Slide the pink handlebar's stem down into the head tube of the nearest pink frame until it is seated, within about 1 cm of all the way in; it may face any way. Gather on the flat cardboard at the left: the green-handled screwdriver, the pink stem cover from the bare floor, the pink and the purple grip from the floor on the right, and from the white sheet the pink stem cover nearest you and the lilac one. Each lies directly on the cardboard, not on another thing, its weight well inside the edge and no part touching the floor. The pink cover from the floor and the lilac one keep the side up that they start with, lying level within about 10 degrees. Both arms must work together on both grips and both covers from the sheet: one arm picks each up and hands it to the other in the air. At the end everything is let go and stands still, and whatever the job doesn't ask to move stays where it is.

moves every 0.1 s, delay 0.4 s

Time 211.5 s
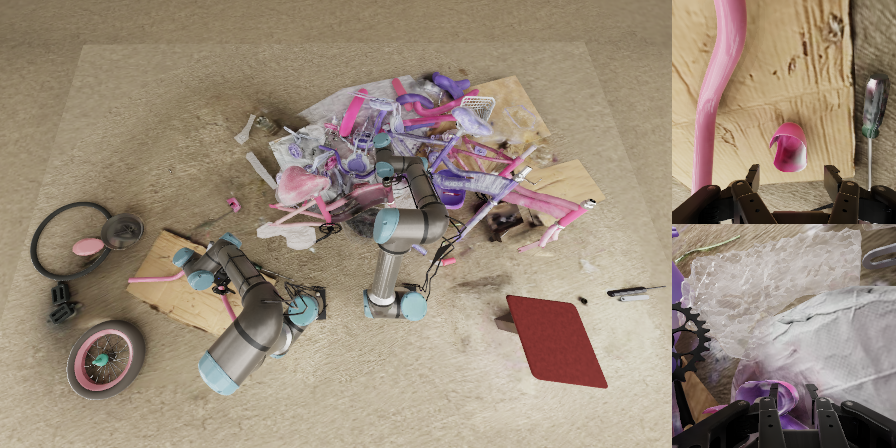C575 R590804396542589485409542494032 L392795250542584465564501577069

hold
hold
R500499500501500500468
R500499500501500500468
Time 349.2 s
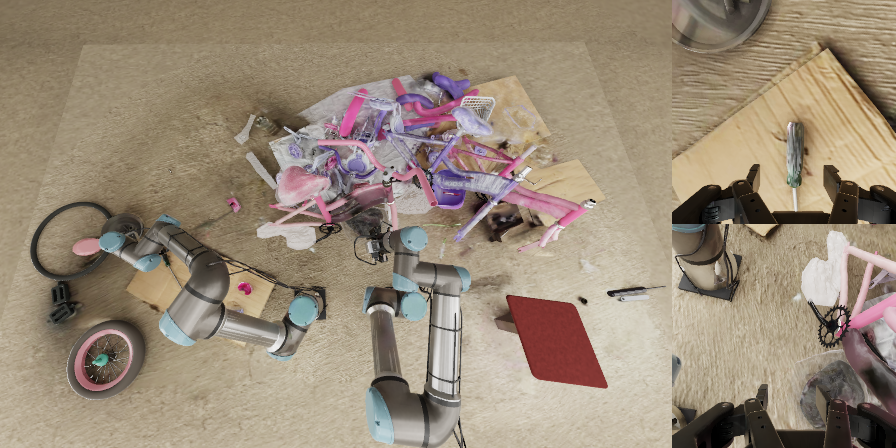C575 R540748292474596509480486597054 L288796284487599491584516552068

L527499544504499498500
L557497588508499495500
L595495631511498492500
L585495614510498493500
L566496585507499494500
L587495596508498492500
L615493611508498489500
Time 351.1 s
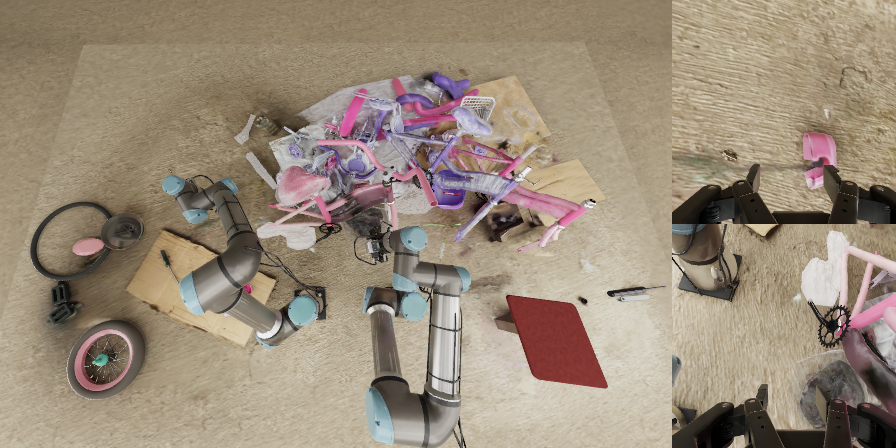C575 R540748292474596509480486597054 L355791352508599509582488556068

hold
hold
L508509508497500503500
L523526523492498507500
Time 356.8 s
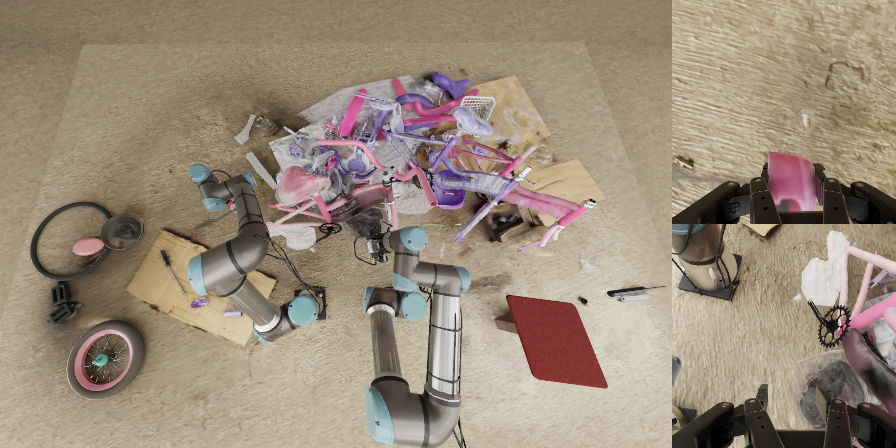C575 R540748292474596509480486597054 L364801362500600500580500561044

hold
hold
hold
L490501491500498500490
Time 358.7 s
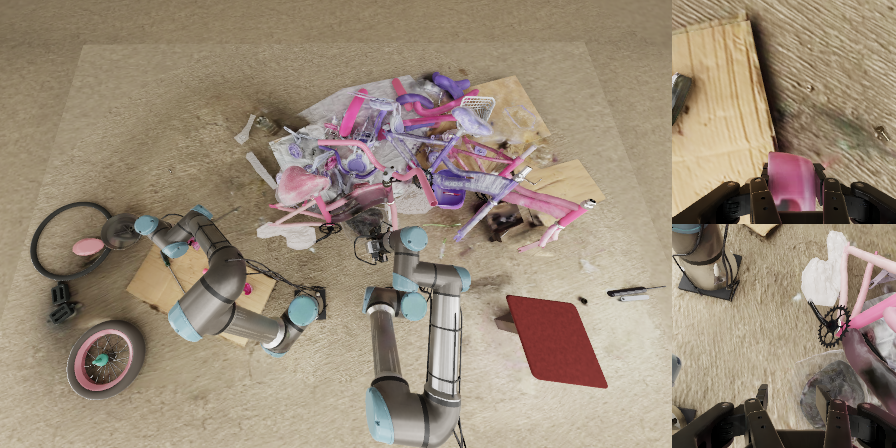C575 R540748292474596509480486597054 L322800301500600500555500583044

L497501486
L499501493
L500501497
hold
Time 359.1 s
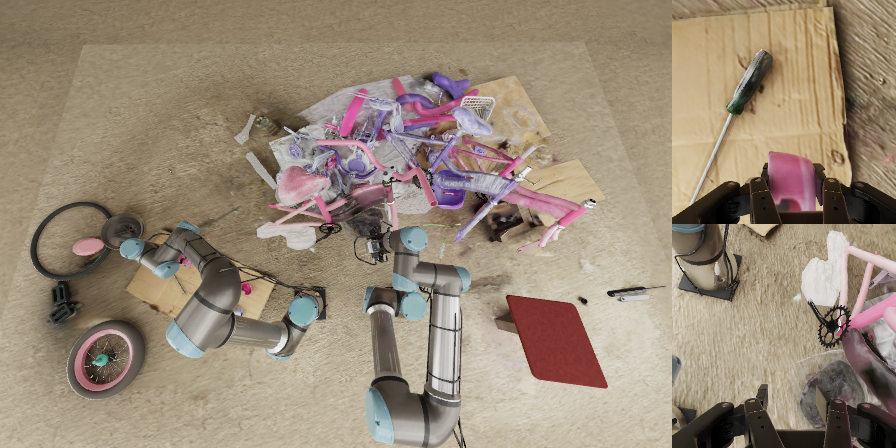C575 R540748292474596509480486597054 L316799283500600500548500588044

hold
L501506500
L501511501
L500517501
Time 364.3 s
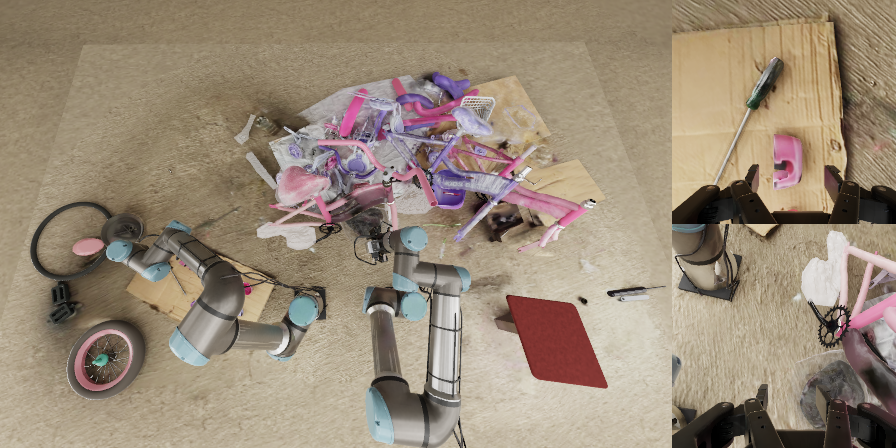C575 R540748292474596509480486597054 L316788281501600500548500588070

hold
hold
hold
hold
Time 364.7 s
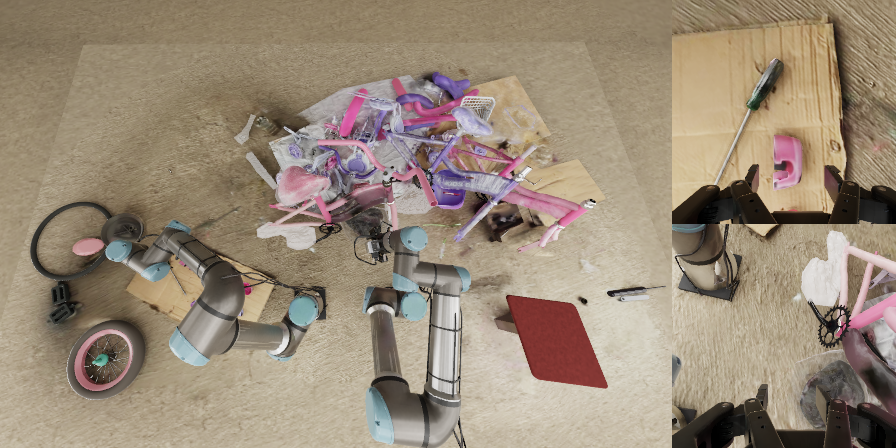C575 R540748292474596509480486597054 L315788281500600500548500588070

hold
hold
hold
hold
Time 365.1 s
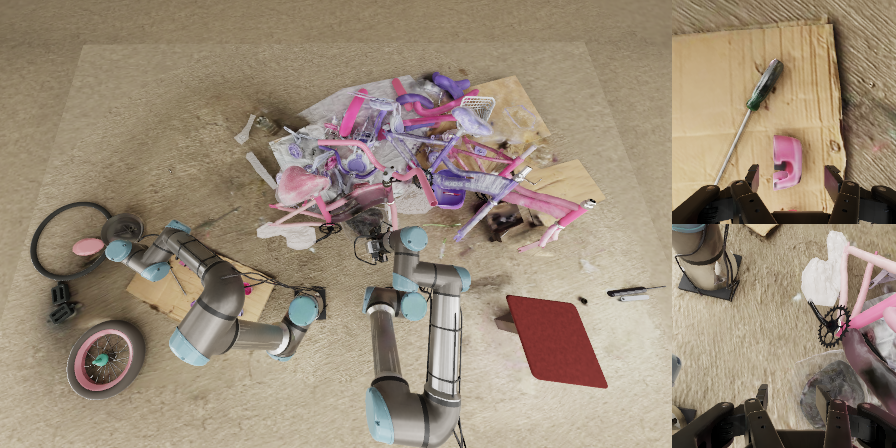C575 R540748292474596509480486597054 L315788281500600500548500588070

hold
hold
hold
hold
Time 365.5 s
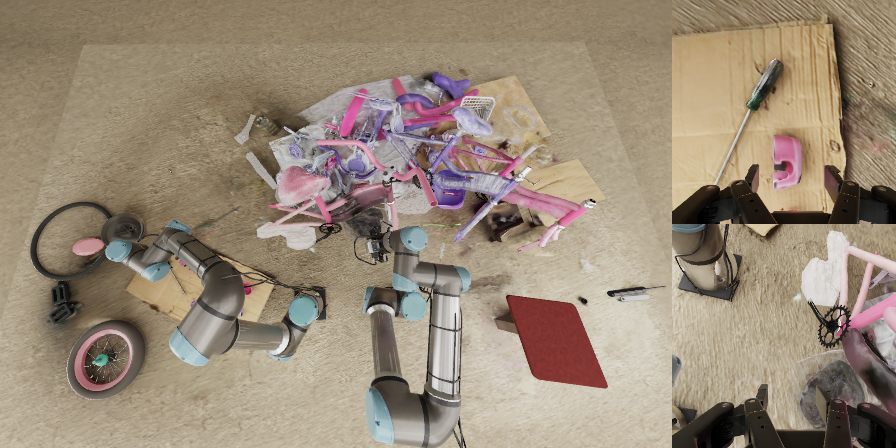C575 R540748292474596509480486597054 L315788281500600500548500588070

done
